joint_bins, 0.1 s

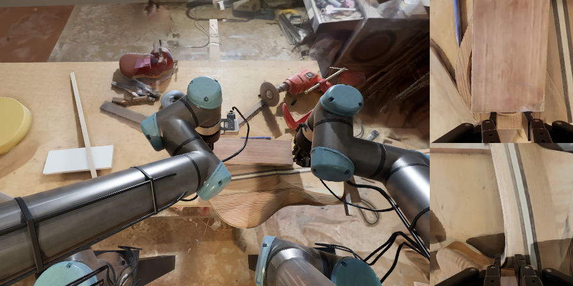R joints 74 -104 137 -125 -92 -102, 354 -283 96, 1 -3 -100, -100 7 -1, 20. L joints 36 -83 120 -128 -90 -142, 387 8 83, 0 -1 -100, -100 3 0, 35. Camera 77 1 757, 45 -2 -90, -1 -100 1

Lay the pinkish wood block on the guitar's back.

127 126 129 128 128 125 57 125 126 131 127 129 124 102
